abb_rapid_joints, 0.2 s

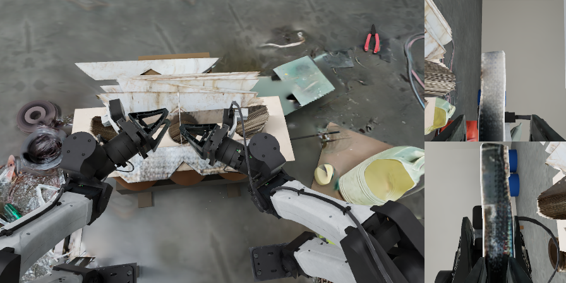R joints 27 80 22 57 -28 90, 301 -10 202, 57 82 -2, -2 -1 -100, 17. L joints -17 84 26 57 37 -89, 334 40 204, 58 -81 -2, 2 -1 100, 46. Camera 50 -9 724, 38 -10 -92, -12 -99 6
T_ROB_R: MoveAbsJ [26.5,80.0,21.9,56.6,-28.5,90.1], vmax, fine, tool0;
T_ROB_R: g_MoveTo 16.9;
T_ROB_L: MoveAbsJ [-17.2,84.2,25.8,56.6,37.1,-89.5], vmax, fine, tool0;
T_ROB_L: g_MoveTo 45.6;

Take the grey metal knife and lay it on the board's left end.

T_ROB_R: MoveAbsJ [26.6,79.6,21.9,56.9,-28.8,90.1], vmax, fine, tool0;
T_ROB_R: g_MoveTo 10.5;
T_ROB_L: MoveAbsJ [-17.1,84.4,26.0,56.8,37.2,-89.6], vmax, fine, tool0;
T_ROB_L: g_MoveTo 45.1;
